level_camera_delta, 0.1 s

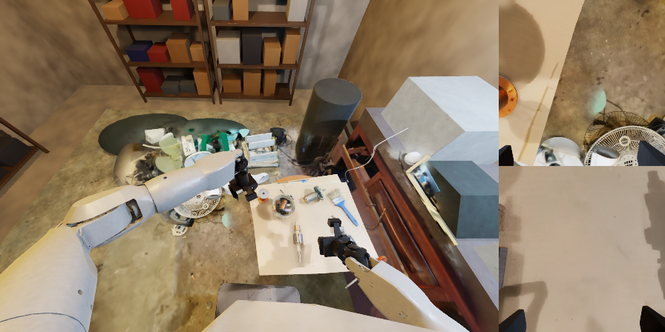R 332 791 170, 1 89 45, 100 -3 4, 67. L -20 747 362, 11 97 -21, -89 0 -45, 74. Base. Camera 907, 0 82 58, 100 0 0

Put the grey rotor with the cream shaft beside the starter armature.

R462504493499502504502 L491497489500501499502 B500500500
